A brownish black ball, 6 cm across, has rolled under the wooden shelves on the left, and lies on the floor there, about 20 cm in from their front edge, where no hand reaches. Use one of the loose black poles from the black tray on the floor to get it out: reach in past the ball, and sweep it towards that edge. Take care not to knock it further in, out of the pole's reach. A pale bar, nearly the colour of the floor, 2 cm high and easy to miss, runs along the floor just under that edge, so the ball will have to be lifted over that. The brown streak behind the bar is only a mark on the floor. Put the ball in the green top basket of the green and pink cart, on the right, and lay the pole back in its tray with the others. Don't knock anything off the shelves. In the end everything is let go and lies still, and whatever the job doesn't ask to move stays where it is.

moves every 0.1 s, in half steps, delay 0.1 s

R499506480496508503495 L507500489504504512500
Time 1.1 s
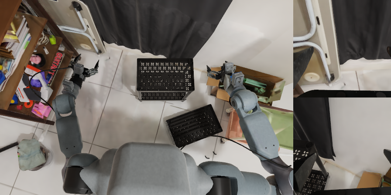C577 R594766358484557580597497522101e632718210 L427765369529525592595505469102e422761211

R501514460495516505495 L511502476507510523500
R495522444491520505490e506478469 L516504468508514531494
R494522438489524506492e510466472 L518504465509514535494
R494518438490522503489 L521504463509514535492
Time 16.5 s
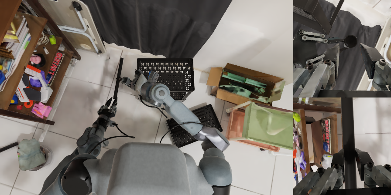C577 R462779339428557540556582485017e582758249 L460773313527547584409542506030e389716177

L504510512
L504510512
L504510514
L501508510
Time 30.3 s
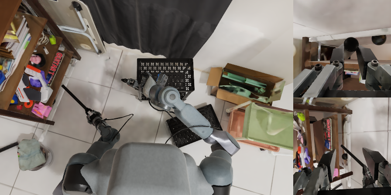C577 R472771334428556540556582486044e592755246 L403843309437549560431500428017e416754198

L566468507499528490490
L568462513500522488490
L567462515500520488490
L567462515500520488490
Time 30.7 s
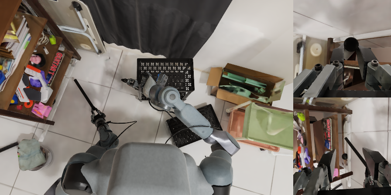C577 R472771334428556540556582486044e592755246 L417836311456554572417505445017e407748194

L565460516500520488490
L564458514500518488490
L562456514500518488490
L560452514500520488490
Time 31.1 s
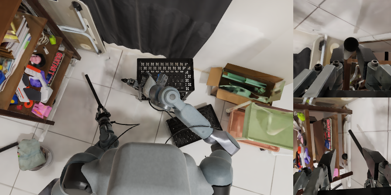C577 R472771334428556540556582486044e592755246 L430829314471557577410512457017e402744193

L556448513500520488490
L554444511500518488490
L550440509500518488490
L543436508502520488490
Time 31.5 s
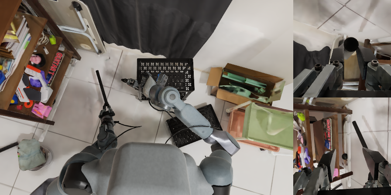C577 R472771334428556540556582486044e592755246 L442820316487560579407519470017e396739194

L540432509503518490490
L535430505501518490490
L535426505500518488490
L527424504503516490490
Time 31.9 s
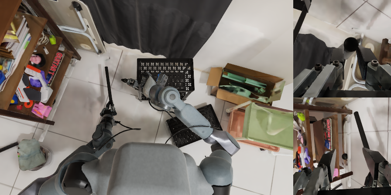C577 R472771334428556540556582486044e592755246 L450807316502561579405527482017e387731196

L527424504503516490490
L525426503501516490490
L525424503501516490490
L525424503503518490490
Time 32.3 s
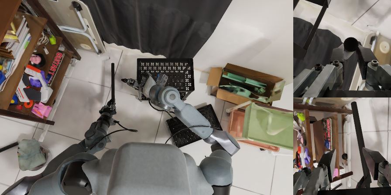C577 R472771334428556540556582486044e592755246 L456794316516560578406534493017e379721199

L525424503503518492490
L521430503501514492490
L523436503501514492490
L511462505501508496490
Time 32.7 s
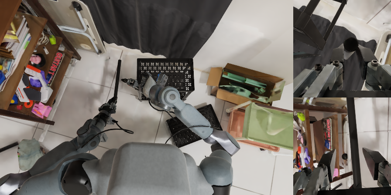C577 R472771334428556540556582486044e592755246 L461780316530559575409541504017e372709204

L501486504
hold
L498498502
L498496502
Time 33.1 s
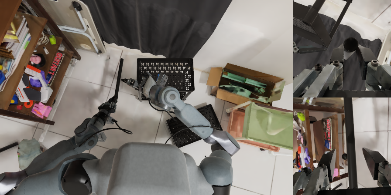C577 R472771334428556540556582486044e592755246 L462777316532558575409542506017e370706205

L498496502
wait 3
R489510506502498500495
R479520511506498499495
R469526512504498499487
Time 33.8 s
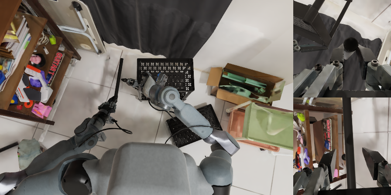C577 R471773335428556541556582487041e591755246 L462777316532558575409542506017e370706205

R471522510500498500489
R475516511500498500493
R479512511
R483510508
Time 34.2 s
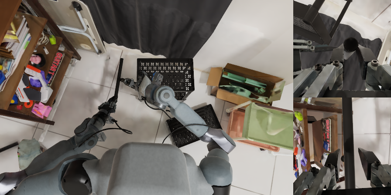C577 R466777337428556541556582488030e588756248 L462777316532558575409542506017e370706205

R485508506
R487506506
R485506506
R485506506
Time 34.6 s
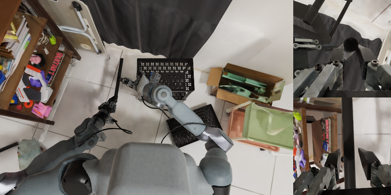C577 R464779338428556541557582488030e585756249 L462777316532558575409542506017e370706205

R489504506
R494502503500500500469e504494512
R496498501500500500469e508494511
R498498500500500500480
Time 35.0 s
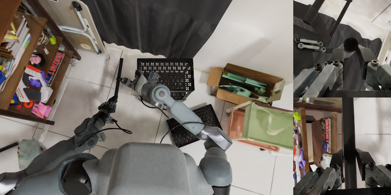C577 R462780339428556541556582488019e585756251 L462777316532558575409542506017e370706205

R498498500500500500483
R498498500500500500483
R500498500500500500483
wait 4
L500502500500500500525
L500502500500500500525
L500500500500500500522
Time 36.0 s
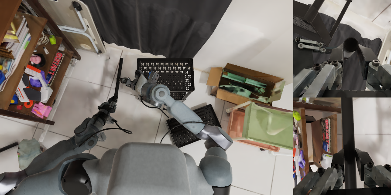C577 R462779339428556541557582488017e585756251 L462777316532558575409542506027e370706205

L500500500500500500507
hold
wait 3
L489492491500500500506
L479484481500500500506
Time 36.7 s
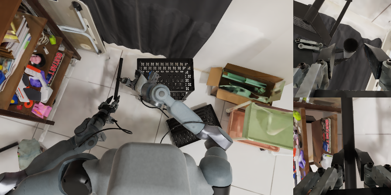C577 R462779339428556541557582488017e585756251 L461777316532558575409542506042e370704205

R518494485502504500490 L470486472500498502512
R535488473506506499490 L465494468501494504509
R547486457508508501490 L471520478499490506509
R548480455508508501490 L478540489497486506505
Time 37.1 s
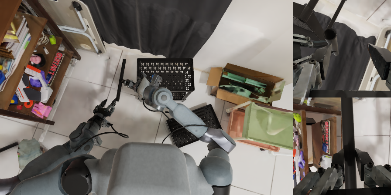C577 R467778336430555545557582489017e590755247 L455775311529558576408540504055e369697201

R550480451508508501490 L483552496497484506506
R550476455508508501490 L486554498497484506500
R550480453508508501490 L488554498497484506505
R550478455508508501490 L488554498497484506500
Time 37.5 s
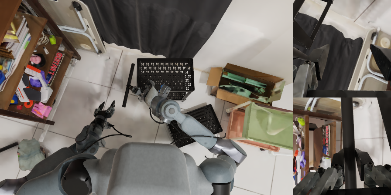C577 R478775328433552552556582490017e600753234 L451785310517561578406535493061e372706199

R550482451508508501490 L486556498497484506505
R550480453508510501490 L486556498497484508500
R550486451506510499490 L484556498497484508506
R552488453506510499490 L486554498497484506500
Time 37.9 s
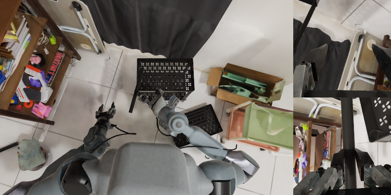C577 R489771319437549560556583491017e610747222 L448795310504562578406529482066e380719194

R552494453506510497490 L480554499497484508506
R552500451503510496490 L480554499497484508500
R552504451503512496490 L475554497497484506505
R554508452501512496490 L473552498497484506500
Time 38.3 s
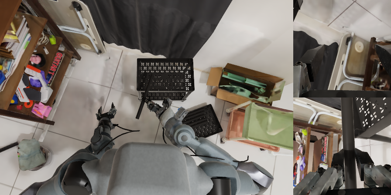C577 R500770311443548567557581490017e619738211 L444805310492564577407524471073e388729192

R552516451499512494490 L468548500497482508505
R552520455501514492490e522456453 L466546503499482508500
R548524455499514490490e514462456 L464542503499484506500
R548530453495514491490 L460542501497484506500
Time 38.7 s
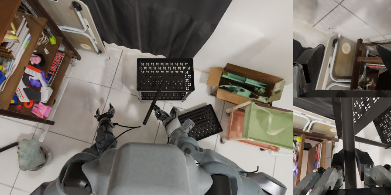C577 R511773302453549573560578486017e625728201 L438814310480564574410519460078e395736191

R551532457495516491490 L456538502499484506500
R551536457494516489490 L454534504499484506500
R549540457492514489490 L450532505499484506500
R547542459490514489490 L448526507501484506500
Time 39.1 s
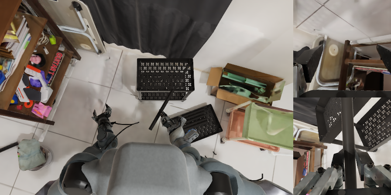C577 R522779295465554577564573477017e627722195 L430822310470564571414514450078e399740191

R549544461490516489490 L446526505501484506500
R550546463488516489490e489492463 L446522505499486506500
R550550465486516488490e484498460 L445520507499486506500
R553548471484518488490 L445518507501486504500
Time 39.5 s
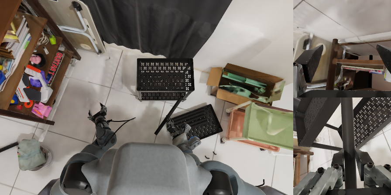C577 R532787288478561576566566465017e626719190 L420826311460562567419511442078e402743192

R551550475485518490490 L444518505501486504500
R549548477485518490490 L444516505501486504500
R550552479481518491490e473516465 L445516507501486504500
R550552481481518491490e467520464 L445516507501486504500e498506516
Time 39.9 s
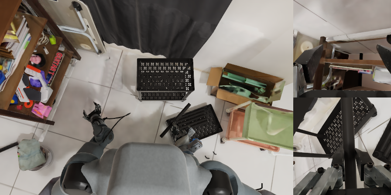C577 R542796283492571570565557450017e623720186 L409829312453561564424509435078e403745194

R552554483481518491490 L442516506501486504500e496506517
R550556483479518491490 L442516506499488504500
R549552487479518491490 L442516506499488504500
R547550492481518491490 L443514508501488504500
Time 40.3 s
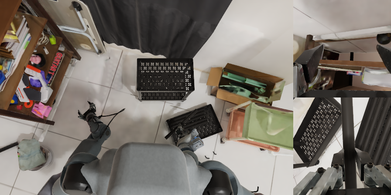C577 R552807279506581559561544434017e618725182 L399833313446560559430507429078e403747197

R549552491481518491490e467536494 L442514506501486504500
R549554489479518491490e467538496 L444516505501486504500
R551554489479518491490 L444516505501486504500
R551552491481518491490 L444518505501486504500
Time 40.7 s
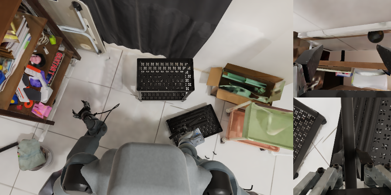C577 R561818276517588544554529421017e613732182 L388836315439558554436505423078e404749200

R551552489479518491490 L446516505501486504500
R549552489479518491490 L446516505501486504500
R551552491480518489490 L444516505501486504500
R551554487478518489490e464538515 L444518505499488504500
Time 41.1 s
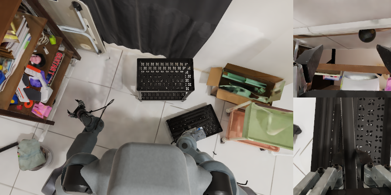C577 R571828273528592528545514412017e608739186 L378839316433556549443503418078e406751204

R543560488481514492490e463536513 L444516505499488504500
R535564493485512494490 L444516505501486504500
R524566495491508495490 L448516505501486504500
R510562497 L454516502500488502500
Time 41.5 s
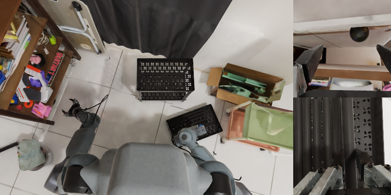C577 R578838271534593515537502407017e602745188 L368841317428554543449502414078e407753209

R503546496 L466512503500492502500
R501534496 L468510502500492502500
R500524498 L470510502500492502500
R499522496 L470508502500492502500
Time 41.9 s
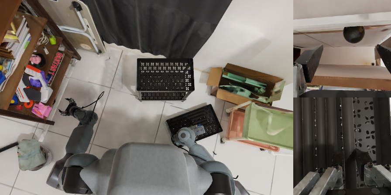C577 R580847271535593514536500407017e599748190 L360844318424553538455500411078e408755213

R498518498e483508494 L476508501500494502500
R498514500e483508494 L482506502500494500500
R500512498 L484506500
R503512494 L484504502502496500500
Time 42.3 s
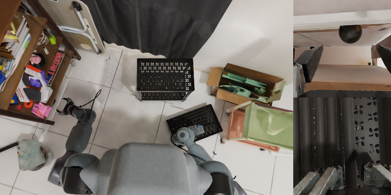C577 R579850272535593514536501407017e597749189 L356845318422552535458500409078e409756216

R499512496 L484506500500496502500
R499512496 L484506500
R499508496 L490504499500496500500
R500504498 L494502499
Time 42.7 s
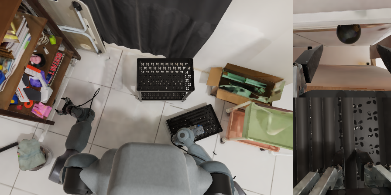C577 R580852271535593514535500406017e597749189 L353846318421552534460500408078e409756218

hold
hold
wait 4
R498500500500500500514 L481512507
R500500500500500500510 L464522515
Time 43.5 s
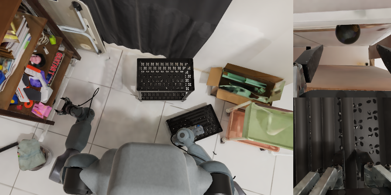C577 R579852271535593513536500407017e596749189 L352847319421552533461500408078e409756219

R500500500500500500508 L450528517
L448528515
R496482497 L453526512500500502494
R491468495 L461522509500500502494
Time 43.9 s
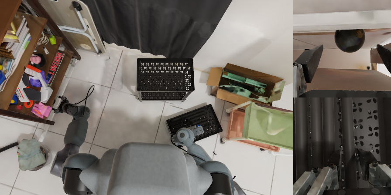C577 R579852271535593513536500407026e596749189 L344852323421552534461501408077e410757226

R488464498 L471520506498498500495
R490470497 L476516505
R492476497e492498487 L483512508
R493482495e488500485 L484510504
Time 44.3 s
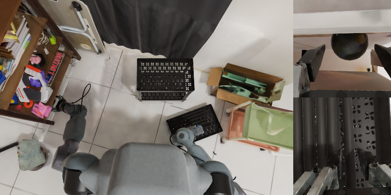C577 R577847271535593513536500407026e597748188 L339855324421551533462500408072e410758231

R493484495 L488508504
R496484497 L488508504
R496484499 L489508506
R496484499 L488508504
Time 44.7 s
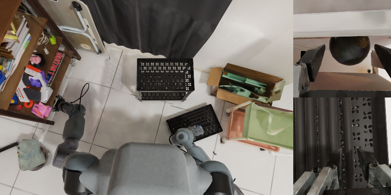C577 R576843270535593513536500407026e596748186 L336857325421552533462500408072e411758234

R498490498 L492506503
R500496498e488502487 L498502500500500500460
R501498496e488502487 L500500502500500500460
L500500502500502500460
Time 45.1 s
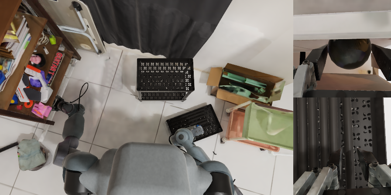C577 R576841270535593513536500407026e595748186 L335858326421552533462500408060e411758236

L500500502500502500460
L500500500500500500460
L500500498500500500460
hold
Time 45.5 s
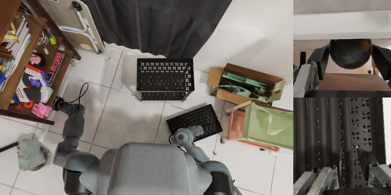C577 R576841270535593513536500407026e595748185 L335858326421552533461500408058e411758236

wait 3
R493490505501498508500 L502484500500500502490
R483480510504494516500 L504466499503500504490
R478470517509492519500 L520462495503502506490
R474466516509492523500 L533464491
R470466514507492523500 L552476485
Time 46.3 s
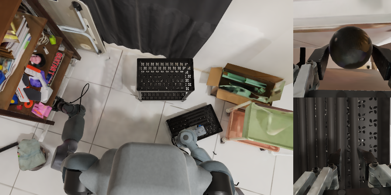C577 R571838272523596518539507408026e598745183 L337853324419549533462499408058e410757231

R470464516509490521500 L562480484
R464468517509490521500 L570486480
R464472515507492521500 L574490480
R460476516507494519507 L574488482502506500490
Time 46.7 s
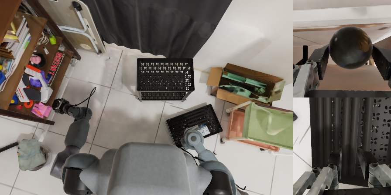C577 R564831275506597524542519411026e603739180 L348849319419549533462499408058e410757222

R459480514506494517507 L573486484504508499490
R455482512506492517509 L573484484504512497490
R457482512506494517505 L575484488501516496490
R457482512504494518507 L573480490501520496490
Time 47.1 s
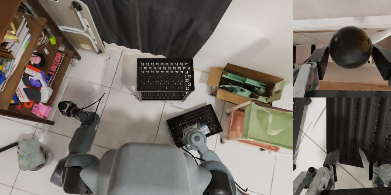C577 R556828277494596528543528414033e604738178 L360847316421549538457501409058e411757215

R457484512504494516505 L572478494503524496490
R458482516506494515507 L572478496503526496490
R456482516506494517500 L574478496503526496490e491478449
R456482516506494517506 L574476496503526496490e491478451
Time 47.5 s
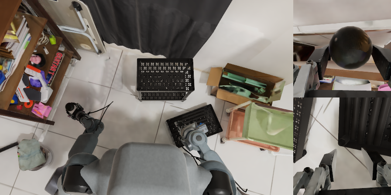C577 R546824280479593531543537417042e604737178 L376842314431551551442504418058e408752204

R455482514506494517500 L572478492503526494490
R455482514506494517506 L572478494503526494490
R457482514506494517505 L572478494503526496490
R457484514506494517507 L574478494503526496490
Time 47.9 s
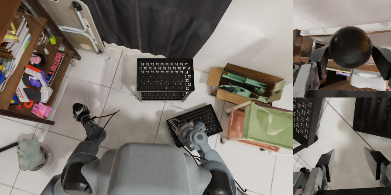C577 R538821282468589533541545421047e604737178 L388839313441552562431508428058e405748197

R458484516506494515505 L572478492503526494490
R456484516504494516506 L572476494505526493490
R453484514504492518500 L572476494505526495490e490476473
R453484514506492517507 L574478492503526496490e493478477
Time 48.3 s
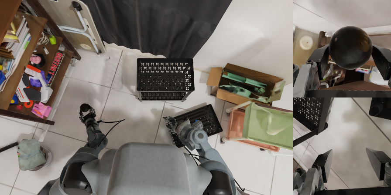C577 R528817285455582535539553425055e603739179 L404834312458552575418513444058e400741191

R455486514506494517505 L571480490501524494490
R453484512504494518507 L572478492503524496490
R455484512504494518500 L574478492503526496490
R453484514506494517507 L573480490501524494490
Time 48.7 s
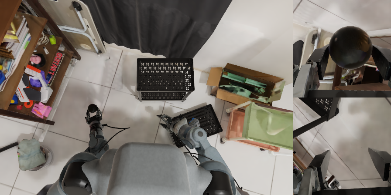C577 R518813287443574536535561429062e602741181 L418830310473551582410517460058e398737188

R455486512506494517500 L570476493501524494490
R453484512504494518506 L574476494503524494490
R455484514504494518500 L572478492501524496490e487484496
R453484514506494517506 L573478490501524494490
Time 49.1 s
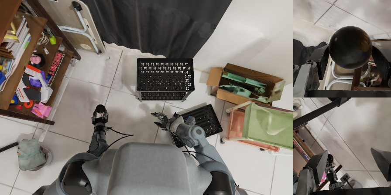C577 R509809290433565536530568433069e600744183 L432826309489551585405521475058e394733188

R455486512506494517505 L571476490501524494490
R453484512504494518507 L571476490501524494490
R455484514504494518505e507514533 L572476492499524494490
R453484514506492517507e511512539 L572476492499522494490
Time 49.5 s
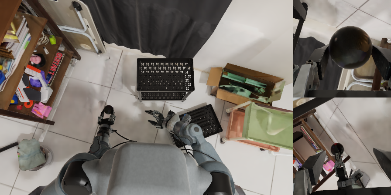C577 R500806292424554536523574437076e597747186 L446821307506551586404525491058e391730188

R457488510506492515505 L572474492501522494490
R461488509504494516505 L574474492499522494490
R465490509502496514500e509508533 L570474493499522494490
R481496507501498506500e523500533 L546480498501514496490
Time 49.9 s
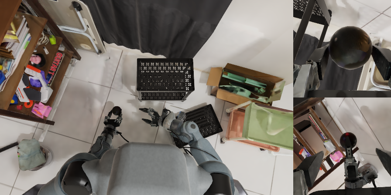C577 R492803294417545534518578441082e597749191 L458818305519551584404529504058e388729190

R496502503 L536486497501510496490
L540486497499512496490
L540484497499512496490
Re523492521 L530486500500510498490
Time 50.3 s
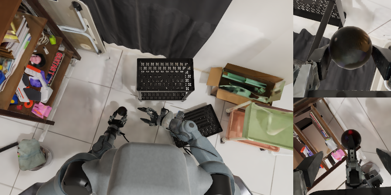C577 R490802295416542533517579441084e600749195 L468814304529551581406532513058e387728192

Re528490525 L526490499500508498490
L522490499502506498490
L520492499500506498490
L518494500
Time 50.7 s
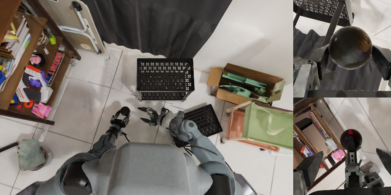C577 R490802295416542533517579441084e603748197 L472813303533551580407533518058e386728193

Re521492517 L518492502502506498490
Re523490521 L518492498502506498490
L514494498
L510496501
